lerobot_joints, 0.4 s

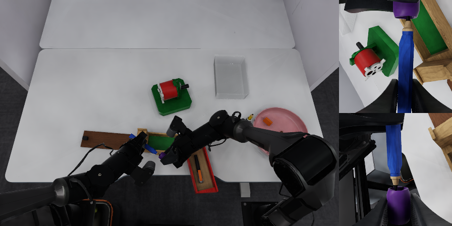R joints 34 105 -49 70 54 -79, 174 10 122, -29 74 -61, 75 -22 -63, 23. L joints -60 75 -26 81 24 0, 215 88 151, 64 -35 -68, -45 54 -71, 13. Camera -4 -4 876, 41 0 -91, 0 -100 0
{"right_j1.pos": 34.2, "right_j2.pos": 104.7, "right_j3.pos": -48.6, "right_j4.pos": 70.1, "right_j5.pos": 53.5, "right_j6.pos": -79.0, "right_grip.pos": 23, "left_j1.pos": -59.8, "left_j2.pos": 75.3, "left_j3.pos": -25.7, "left_j4.pos": 80.8, "left_j5.pos": 24.4, "left_j6.pos": 0.2, "left_grip.pos": 13}

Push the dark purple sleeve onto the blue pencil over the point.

{"right_j1.pos": 35.8, "right_j2.pos": 106.1, "right_j3.pos": -52.2, "right_j4.pos": 68.6, "right_j5.pos": 53.9, "right_j6.pos": -75.6, "right_grip.pos": 16, "left_j1.pos": -59.8, "left_j2.pos": 75.3, "left_j3.pos": -25.7, "left_j4.pos": 80.8, "left_j5.pos": 24.5, "left_j6.pos": 0.2, "left_grip.pos": 0}
